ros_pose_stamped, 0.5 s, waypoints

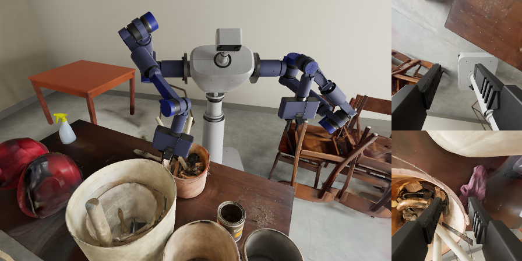R 627 -271 247, -3 -30 -95, -14 -94 30, 28. L 499 299 317, 0 0 -100, -1 -100 0, 35. Base. Camera 1305 -163 862, -83 2 -56, 2 100 0
right_pose: {position: {x: 0.6273, y: -0.2715, z: 0.2468}, orientation: {x: 0.986, y: -0.074, z: -0.005, w: 0.151}}
right_gripper: {position: 0.0281}
left_pose: {position: {x: 0.4994, y: 0.2993, z: 0.3168}, orientation: {x: -1.000, y: 0.003, z: 0.001, w: 0.000}}
left_gripper: {position: 0.0355}
base: {forward: 0.0000, left: 0.0000, turn_left: 0.000}

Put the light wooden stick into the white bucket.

right_pose: {position: {x: 0.5604, y: -0.2401, z: 0.1409}, orientation: {x: 0.987, y: -0.102, z: -0.001, w: 0.125}}
right_gripper: {position: 0.0277}
left_pose: {position: {x: 0.4995, y: 0.2992, z: 0.3168}, orientation: {x: -1.000, y: 0.003, z: 0.000, w: -0.001}}
left_gripper: {position: 0.0343}
base: {forward: 0.0000, left: 0.0000, turn_left: 0.001}
